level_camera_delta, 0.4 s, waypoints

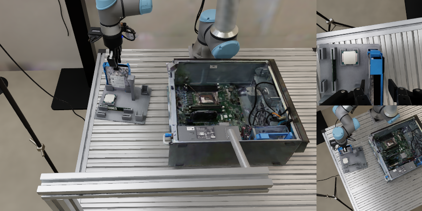R -173 794 886, 2 100 1, 14 -1 99, 45. Camera 954, 0 77 64, 100 0 0

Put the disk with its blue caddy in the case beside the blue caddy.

R500509500500500500460
